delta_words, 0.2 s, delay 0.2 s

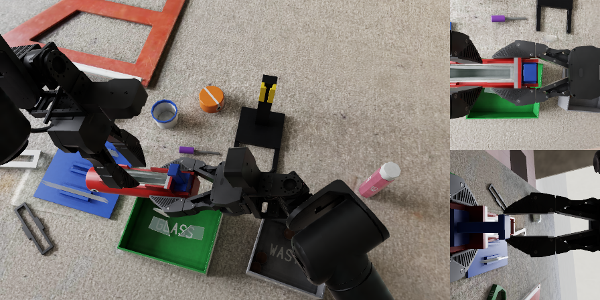R -121 624 206, -92 35 15, 20 9 98, 52. L -163 575 216, 27 95 -15, -20 -9 -98, 33. Camera 761, 0 91 41, 100 0 0

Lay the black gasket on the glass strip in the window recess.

R right 0 tipaway 0 close 14 L left 91 up 1 near 13 tipaway 3 cw 12 tipleft 1 open 15
